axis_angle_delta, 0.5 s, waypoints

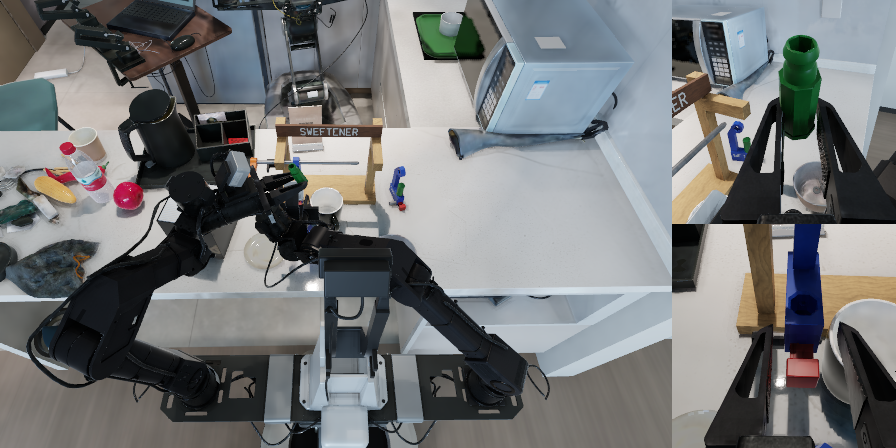R 395 112 150, 94 0 -34, 1 -100 1, 36. L 272 92 372, 38 -92 11, -92 -38 -2, 18. Camera -172 32 904, 55 -2 -84, -1 -100 1

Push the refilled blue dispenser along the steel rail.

right position: 1.4 0.1 -0.4; rotation: 0.86 -0.44 0.24 0.7; gripper: 3.6
left position: 0.0 0.0 0.0; gripper: 0.0
